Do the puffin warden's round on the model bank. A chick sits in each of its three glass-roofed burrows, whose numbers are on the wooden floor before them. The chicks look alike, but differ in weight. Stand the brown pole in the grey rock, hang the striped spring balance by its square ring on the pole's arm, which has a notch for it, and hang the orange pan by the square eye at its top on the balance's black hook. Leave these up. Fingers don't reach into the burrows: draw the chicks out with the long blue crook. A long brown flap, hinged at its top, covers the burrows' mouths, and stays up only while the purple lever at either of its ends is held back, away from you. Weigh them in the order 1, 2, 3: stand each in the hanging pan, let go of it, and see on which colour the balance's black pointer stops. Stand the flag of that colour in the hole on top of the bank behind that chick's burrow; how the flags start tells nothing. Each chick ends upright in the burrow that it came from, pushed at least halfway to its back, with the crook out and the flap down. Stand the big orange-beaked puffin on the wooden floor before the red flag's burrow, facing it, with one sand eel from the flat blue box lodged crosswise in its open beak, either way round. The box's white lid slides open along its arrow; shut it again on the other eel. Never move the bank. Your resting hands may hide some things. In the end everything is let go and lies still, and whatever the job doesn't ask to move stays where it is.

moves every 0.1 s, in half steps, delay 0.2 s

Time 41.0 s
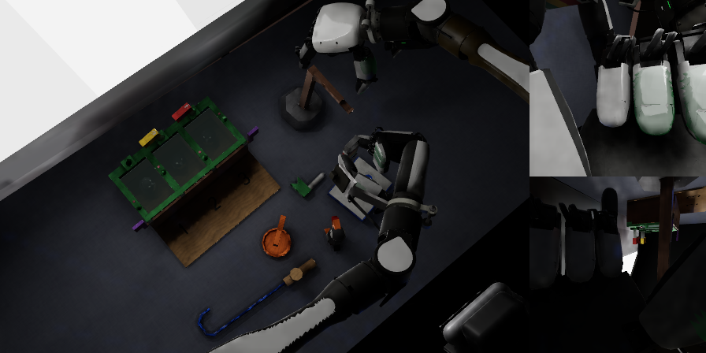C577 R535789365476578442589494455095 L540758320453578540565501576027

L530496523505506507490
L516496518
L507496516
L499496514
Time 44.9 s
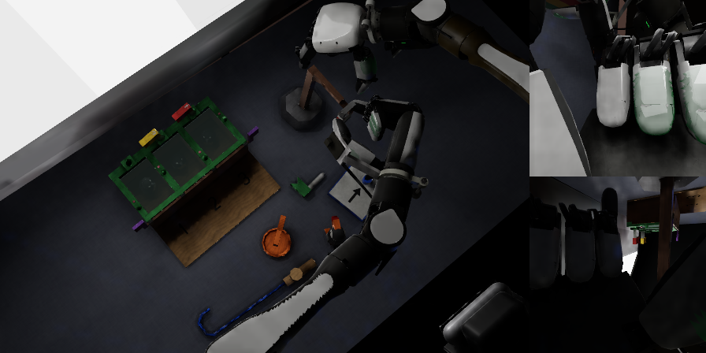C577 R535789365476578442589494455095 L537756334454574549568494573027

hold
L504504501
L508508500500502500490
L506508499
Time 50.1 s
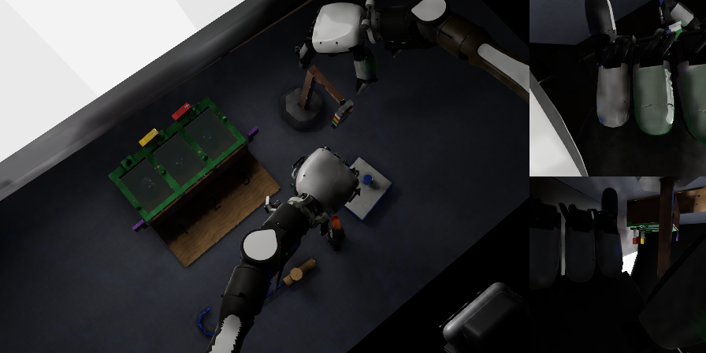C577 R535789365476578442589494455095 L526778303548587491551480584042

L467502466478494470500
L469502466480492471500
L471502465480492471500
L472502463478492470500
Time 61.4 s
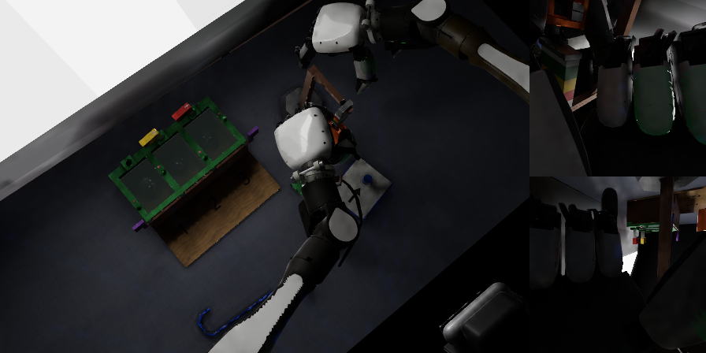C577 R535789365476578442589494455095 L535777335568531567433489573025

L500506498
hold
hold
L500502500500500500524
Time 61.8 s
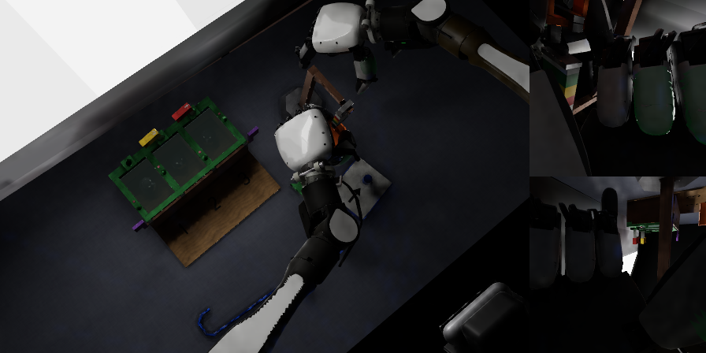C577 R535789365476578442589494455095 L535778335568531567433489573025

L500502498500500500524
L500502498500500500520
L500502498500500500512
L500502500500500500508
L500500500500500500506
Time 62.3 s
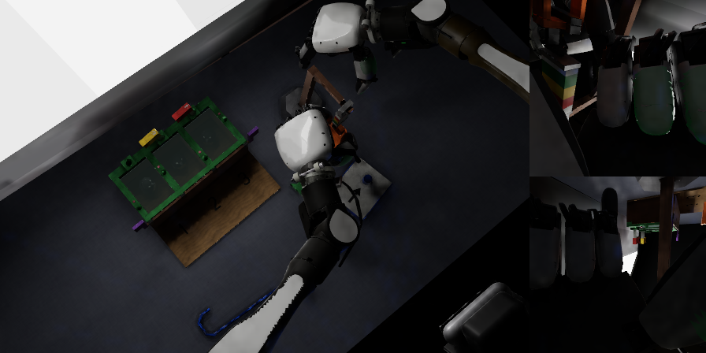C577 R535789365476578442589494455095 L535778335568531567433489573037

L502500500500500500505
L502500500500500500505
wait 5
R507480495503496505460 L487494487
R514458491505490507460 L473488473
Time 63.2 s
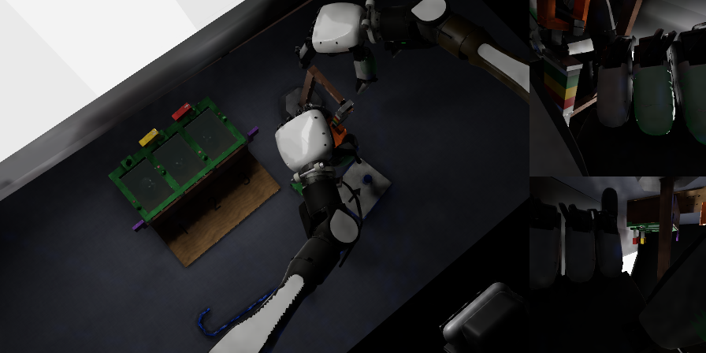C577 R535789365476578442589494455095 L535778335568531567433489573039

R520436484504486511462 L462486469
R526424485508484512479 L454486469
R526428485506486510490 L457488472
R527430481506486512500 L454480477496502499500
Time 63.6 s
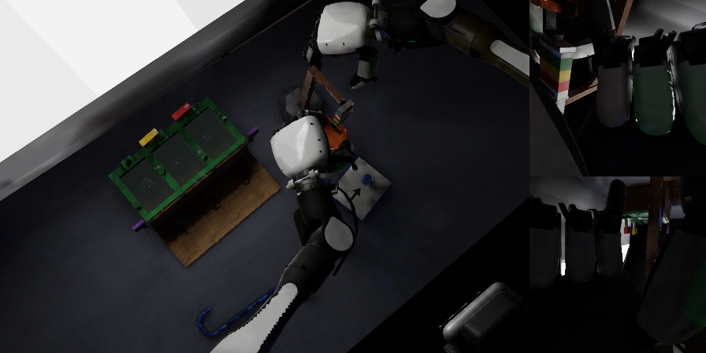C577 R537780362477578442593500463050 L531776330568530567433489573039

R527430480508486512500 L451474481494506501500
R528426476507484514500 L442464485494506501500
R520450486506490510500 L453470491
R522438476508486512500 L431460486496506501500
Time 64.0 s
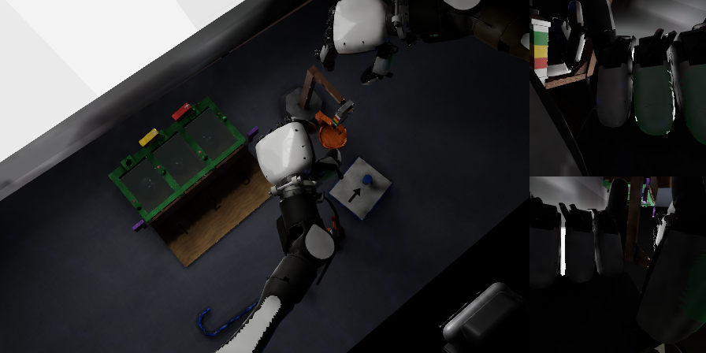C577 R541767358477579443596509474049 L525772326571533563436492576039

R528416459511480517500 L415448478491512502500
R523398435511470523500 L394434470492514500500
R523404434514470522500 L378428468496510501500
R512434437513472513500 L387440466498508500500
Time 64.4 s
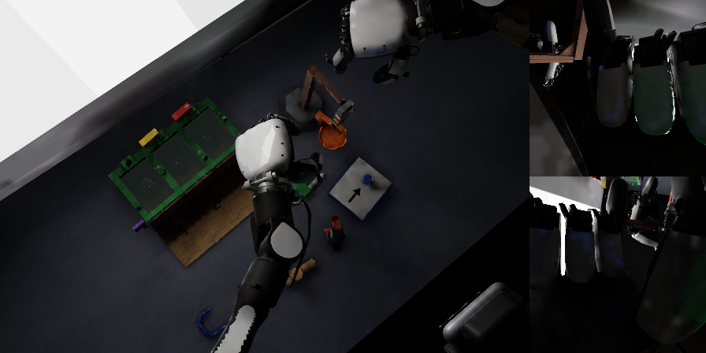C577 R544753350476580445597520488049 L515765323577536553445497583039

R501458441512474509500 L403448468502508498500
R494472445513476507500 L417460467502508498500
R487486440511474505500 L422466464504508499500
R482494434510472502500 L425468462507508497500
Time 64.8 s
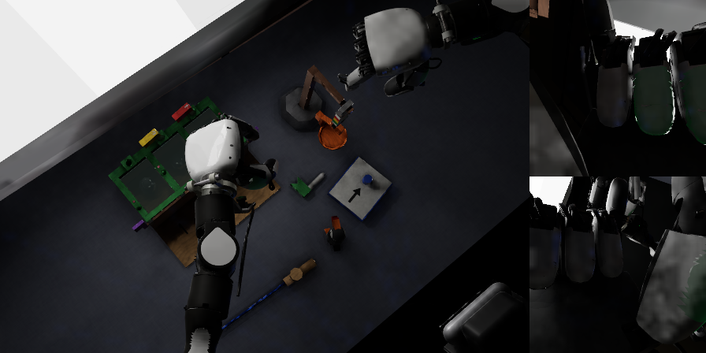C577 R545743339480583448596527507049 L498756317581537546451498587039

R479500438510472500500 L423470462506508499500
R477506431510470500500 L425474462511506498500
R474512424510468500500 L429474459512506494500
R479514432509472498500 L442480464508504494500
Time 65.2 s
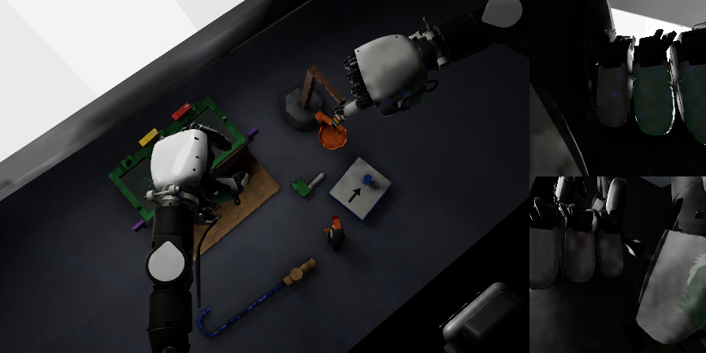C577 R542743328488586451593528525049 L487751311584535541458494591039

R479516432509474498500 L451490470506502499500
R480516428509472498500 L462492477506502501500
R482516434507474497500 L474494480504504499500
R481518432508472500500 L482496488
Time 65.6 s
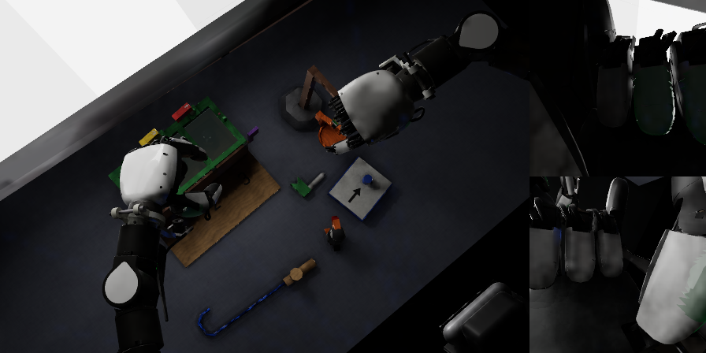C577 R538745316496589455587525542049 L479748305586531540461490592039

R480522428512468501500 L487498493
R484518435511472498500 L495500497
R482524434509472498500 L497498497
R480532434510470500500 L497500497
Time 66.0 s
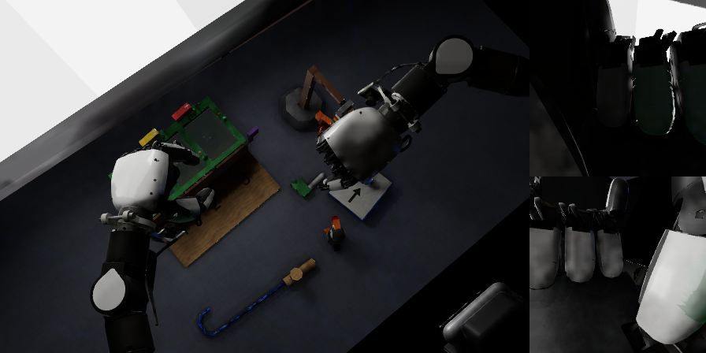C577 R535748304504592461578521559049 L477747304587530539462489592039

R485530447509474498500 L497500497
R484536445509472498500 L497500497
R479546448510470500500 L496500499
R484544455509476498500
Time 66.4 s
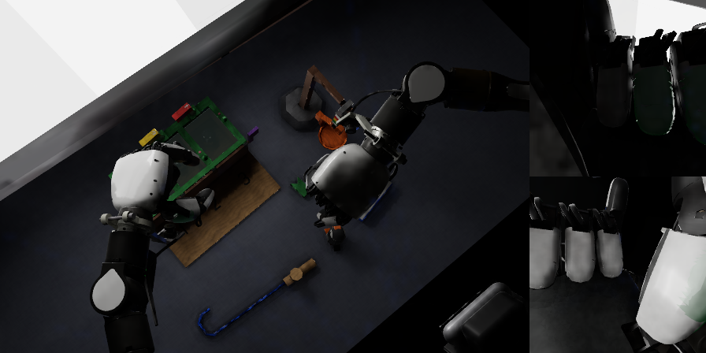C577 R531754295509594469567517572049 L477747304587530539462489592039

R484548455507476497500
R480554454506472499500
R481558457506474499500
R482558451506472499500
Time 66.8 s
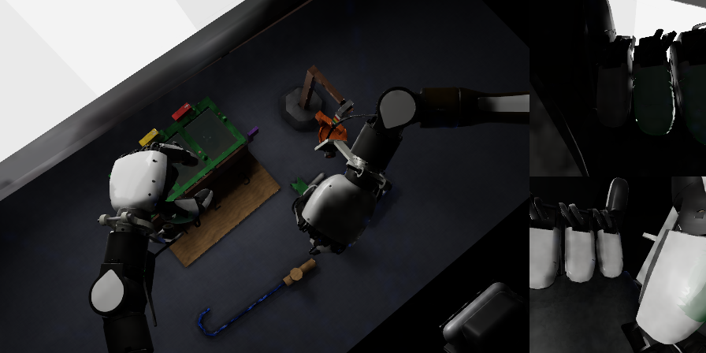C577 R528763287514596476553513584049 L476747304587530540462489592039

R485560449508472500500
R486558454506474499500
R488556454506474499500
R489552460506476499500
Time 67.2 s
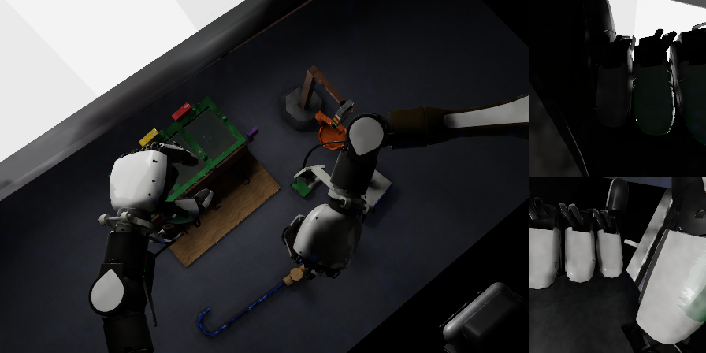C577 R525773279516597484538509592049 L476747304587530540462489592039

R492546463506478499500
R495528476504486499500
R498522481502490500500
R497522485504490501500
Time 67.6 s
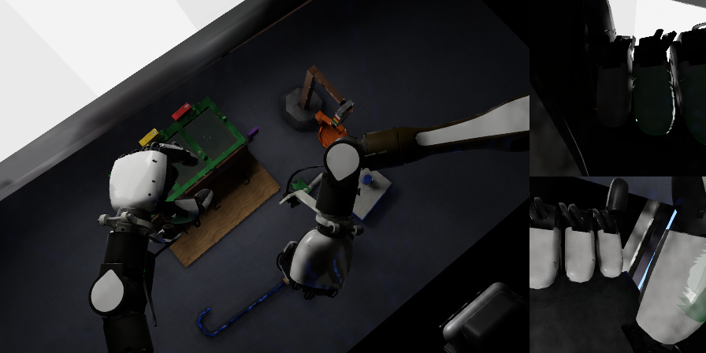C577 R523782273518598490525505597049 L476747304587530540462489592039

R501524488504490499500
R500518490502494500500
R500514490500494500500
R499514494502494498500
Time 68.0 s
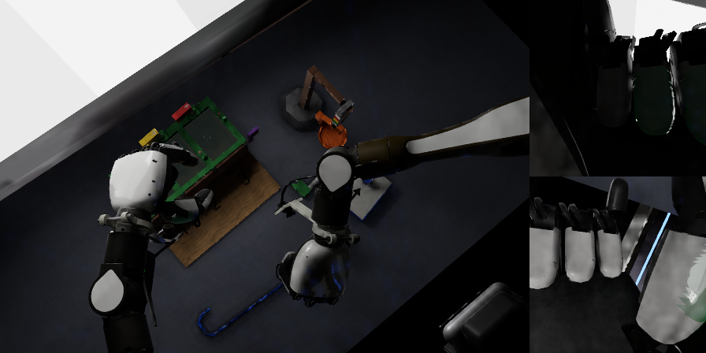C577 R523785271517598493520503598049 L476747304587530540462489592039

R499516494502494498500
R500512492
R501512494502496500500
R501514494502494500500
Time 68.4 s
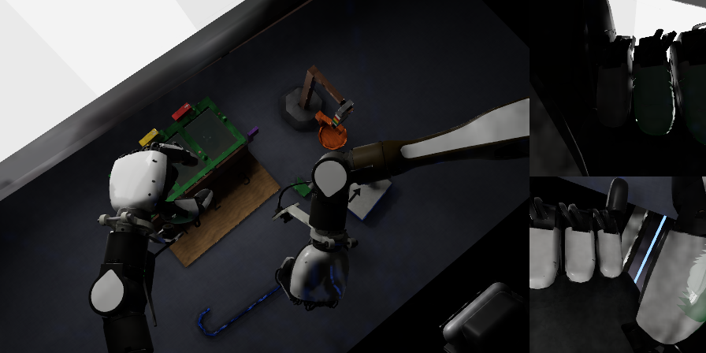C577 R523787270518598495517502599049 L476747304587530540462489592039

R501510496
R502506498
hold
hold
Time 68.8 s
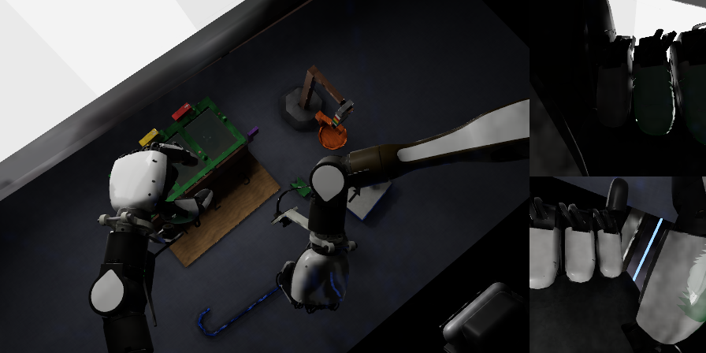C577 R523789269518598496514502599049 L476747304587530540462489592039

hold
R492514500
R485524501
R488520499
R488516497
R486516499
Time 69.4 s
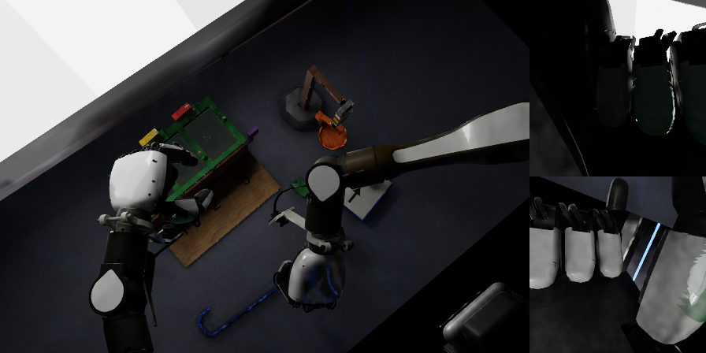C577 R521792270518598496514501599049 L476747304587530540462489592039

R488518499
R490516498
R492514498
R492512498
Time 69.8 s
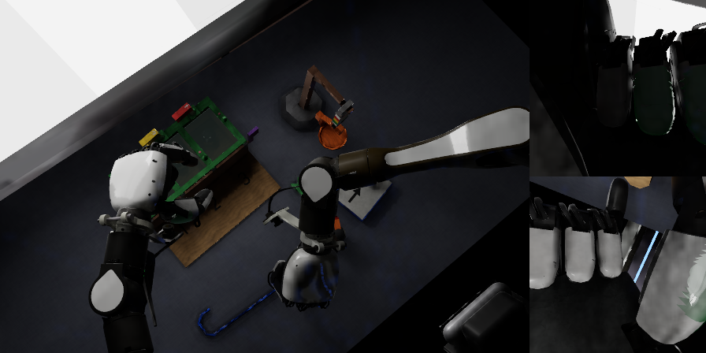C577 R519795271518598497514501599049 L476747304587530540462489592039

R492512498
R492512498
R495506497
R498502498
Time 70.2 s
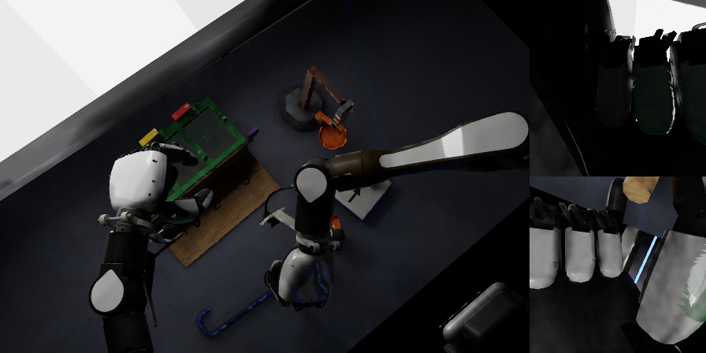C577 R518797271518598497514501599049 L476747304587530540462489592039

hold
hold
R498500498500502500460
R498500498500502500460
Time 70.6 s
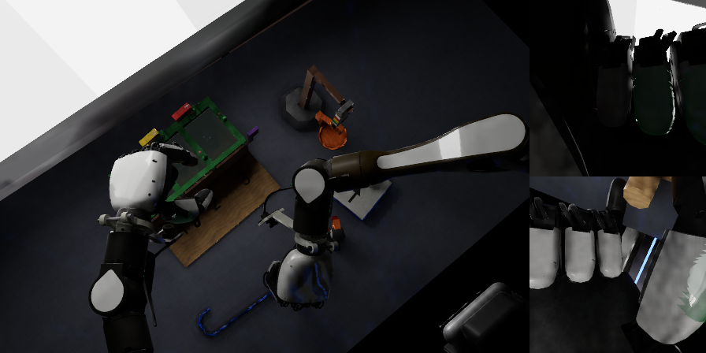C577 R517797271518598497514501599049 L476747304587530540462489592039

R500500498498500500466
R500500498500500500483
R500500498500500500483
R500500500500500500483
